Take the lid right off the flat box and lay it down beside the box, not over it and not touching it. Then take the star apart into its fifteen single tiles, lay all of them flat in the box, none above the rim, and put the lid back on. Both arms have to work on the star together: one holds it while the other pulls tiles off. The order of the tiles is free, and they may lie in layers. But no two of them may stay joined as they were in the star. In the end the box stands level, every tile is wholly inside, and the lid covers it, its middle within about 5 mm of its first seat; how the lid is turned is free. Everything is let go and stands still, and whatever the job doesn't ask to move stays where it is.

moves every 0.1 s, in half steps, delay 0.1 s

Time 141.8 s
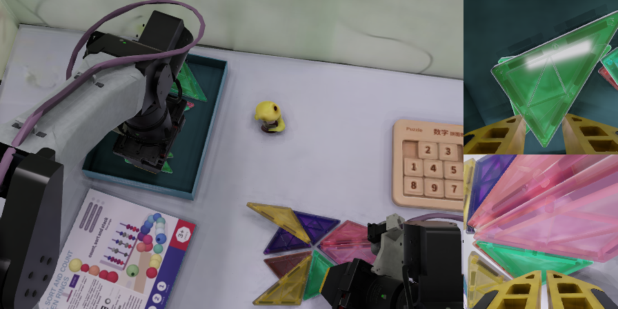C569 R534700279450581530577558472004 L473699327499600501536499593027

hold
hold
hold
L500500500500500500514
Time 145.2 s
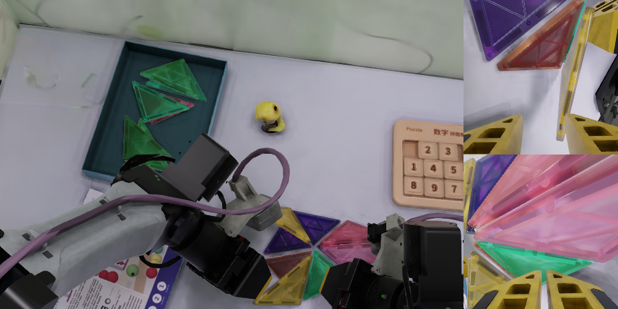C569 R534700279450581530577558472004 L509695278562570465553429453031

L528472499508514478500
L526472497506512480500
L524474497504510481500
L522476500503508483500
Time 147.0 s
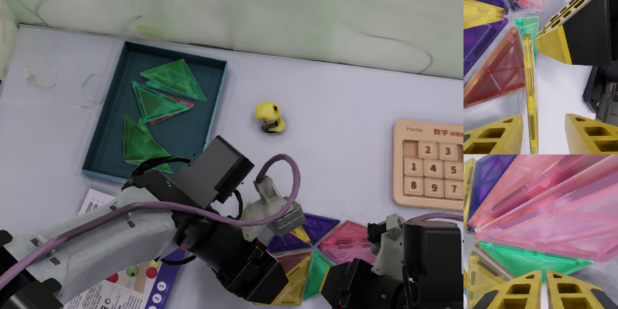C569 R534700279450581530577558472004 L516691277568563463537427443031

L500534492496496509500
L501528496496496509490
L500526500496496509490
L498526498496496509495
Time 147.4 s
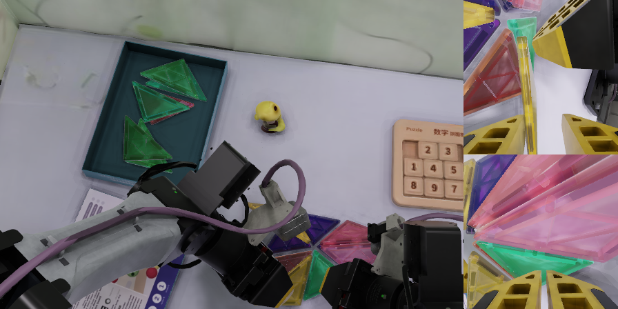C569 R534700279450581530577558472004 L517692276568563463537427443024

L498522498496496509500
L498520498496496509500
L496520499496498509500
L496522499496498509500
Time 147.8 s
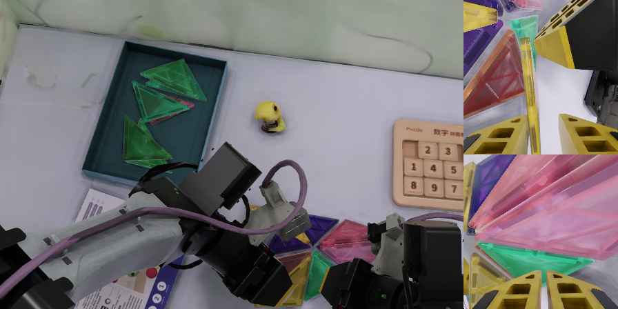C569 R534700279450581530577558473004 L517693276568563463538426444021

L496518501497498507500
L496512503499498506500
L498506502
hold
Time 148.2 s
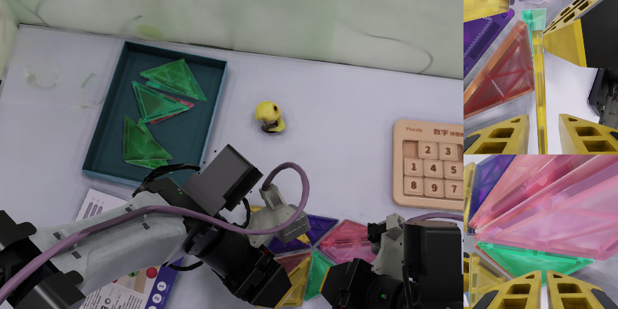C569 R534700279450581530577558473004 L517695275566565462540427445021

hold
hold
hold
hold
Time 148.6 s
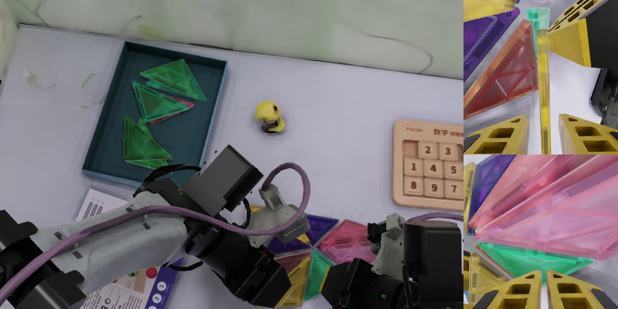C569 R534700279450581530577558473004 L517696276566565462541427445021

hold
L502498500
hold
L502496500500500500479
L500498500500500498479
L500498500500500500494
hold
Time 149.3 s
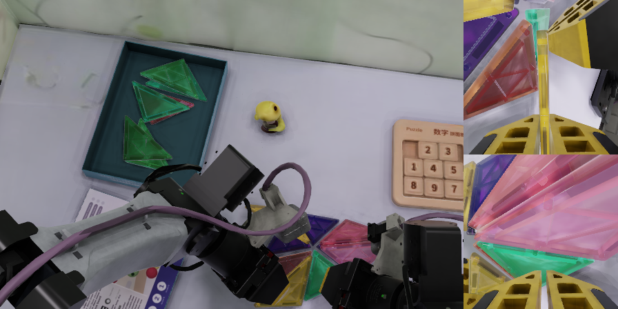C569 R534700279450581530577558473004 L517696276566565462541427445005

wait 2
R500504500 L502492498
R498508502 L503488495
R498508502 L505486495
R498508502 L507482493
R500508502 L508476490
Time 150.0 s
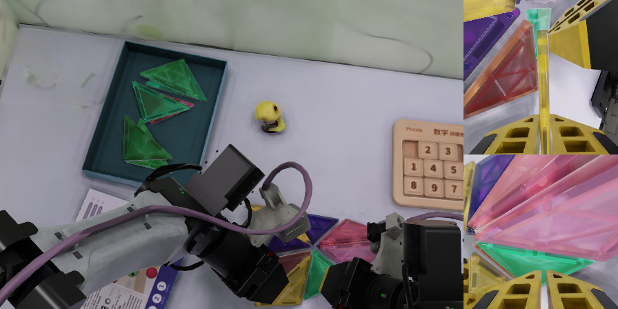C569 R534700279449581530577558473004 L517696276565566463542428446005

R500508502 L508476490
R500506502 L508476490501502494496
R500506500 L508476490500504492496
R500506500 L508478490500504492496
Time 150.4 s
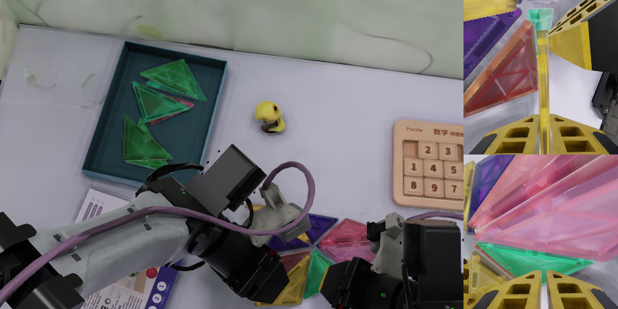C569 R534700280449581530577558473004 L517696276564568464545429446005

R500506500 L508476490500504492496
R500506500 L508478490500504492496
R502506500 L508478490500504492496
R502508500 L505486495499502494496
R502508498 L499498504
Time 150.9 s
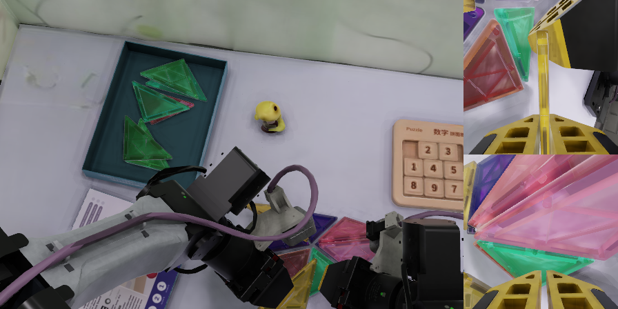C569 R534700280449580531577559473004 L518693274565566462541427445005

R501506496 L497502507
R503506495 L499504504
R503506493 L499504504
R503506493 L499504504
R503504493 L499504504
R501504496 L499504504
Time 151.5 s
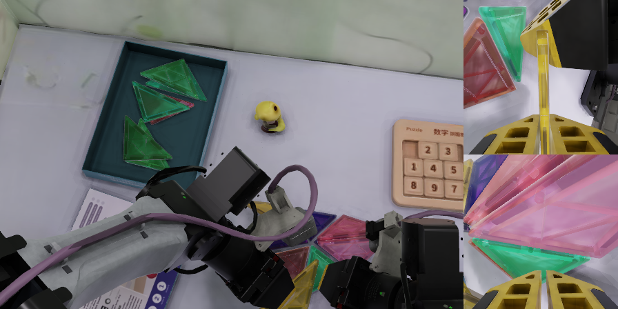C569 R534701280449581530577558473003 L518692274566565462540427445005

L498504502
L498504502
L498504502
L498504502
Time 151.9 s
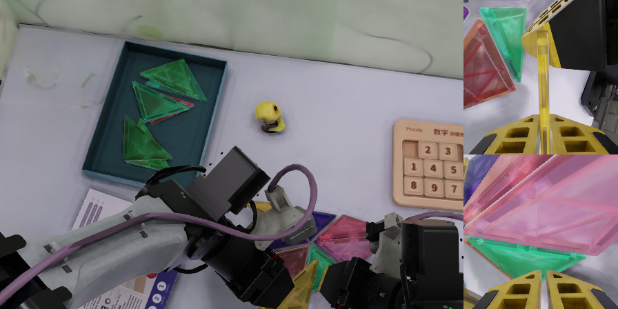C569 R534701280450581530577558473003 L518692274566565462540427445005

L498504500
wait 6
L491498498
L483494495
L483492495
L478492494
L478488492
L474488491
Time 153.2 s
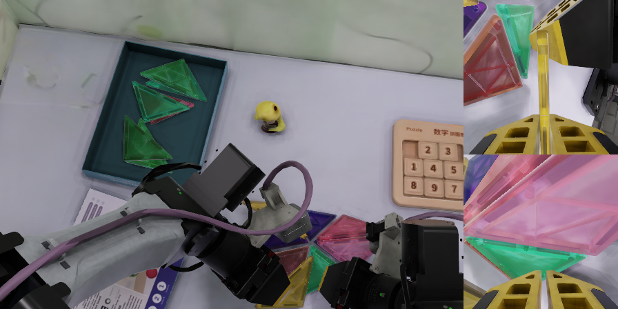C569 R534701280450581530577558473004 L516692275566565462542427446005

L473488489
L471488487
L477490488
L483492487
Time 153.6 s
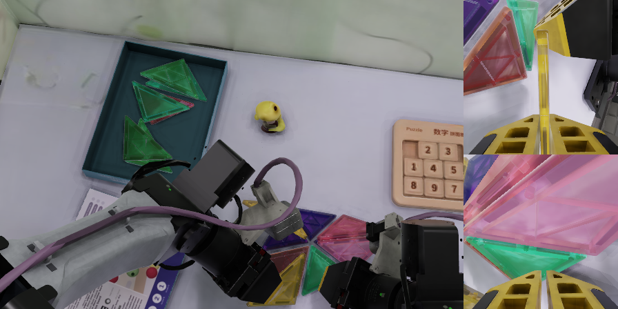C569 R534701280450581530577558473003 L514691276566566463542427446005

L489492486
L491492485
L491492485
L493492487
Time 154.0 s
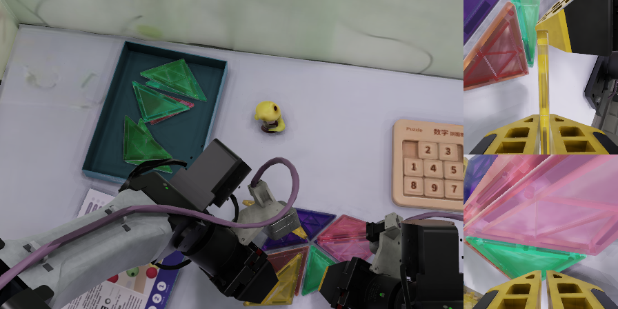C569 R534701280450581530577558472003 L513691275565566463542428445005

L494492489
L497494493
L499498496
hold
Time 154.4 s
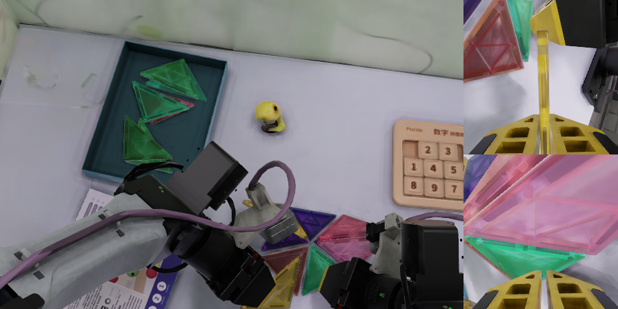C569 R534701280450581530577558472003 L512690274566565462541427445005

hold
hold
R502484502 L496492513500490500496
R506468501 L490482524498480500496
R504452499 L483466546494462499496
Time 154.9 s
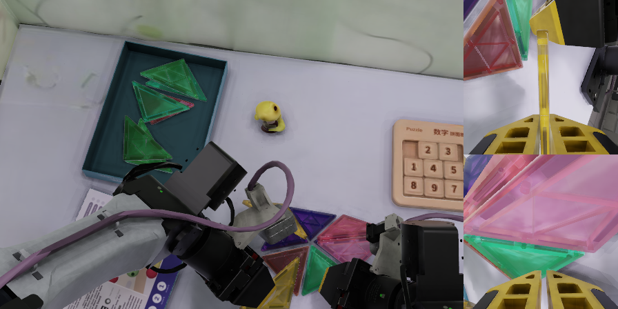C569 R534701279450582529577557472003 L512690274566565463541427446005

R502438502 L478456565492446500496
R499440506497506494540 L475452580490436500496
R499448506485512487540 L473454589488430500496
R496458519475522478540 L470460598488426502496
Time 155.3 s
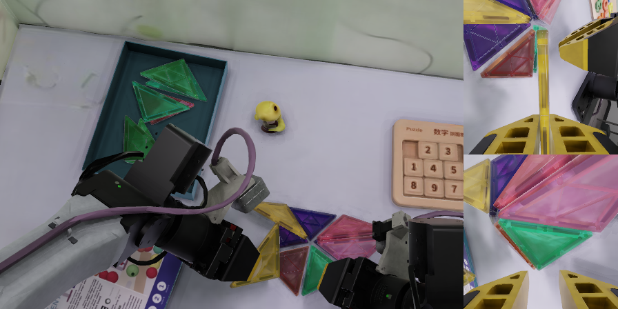C569 R534694279452582530578556471032 L507683283575563479552424460005

R498466529472528473540 L467466604487424505496
R501476538470534469539 L464472609487422505496
R504480542469538467520 L463474615489420504496
R505480546471540467506 L462474619491420504496
